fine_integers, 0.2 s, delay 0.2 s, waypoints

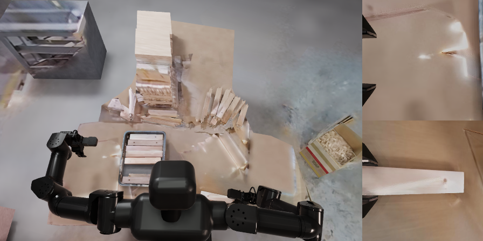R 141 -331 24, 8 46 -88, 99 -17 0, 42. L 393 560 132, -1 -5 -100, -100 1 1, 64. Camera -89 -27 1428, 48 0 -88, 2 -100 1
14103,-33113,2444,-21220,-17954,-5289,4166,39303,56018,13204,21778,-22050,533,6393

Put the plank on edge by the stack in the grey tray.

14087,-33023,4196,-21310,-17855,-5260,2656,39269,56015,13134,21870,-22124,416,6494
